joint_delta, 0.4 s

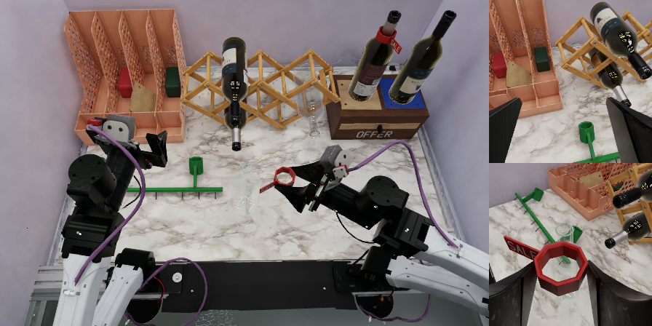R joints 58 36 36 1 1 1, 157 -53 290, 53 84 1, 84 -53 -2, 47. L joints -10 31 48 -17 3 0, 250 256 339, 98 -20 0, -20 -98 0, 86. Camera -170 42 941, 49 -1 -87, -1 -100 0

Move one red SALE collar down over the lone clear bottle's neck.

R492554511552485497455 L500500500500500500501
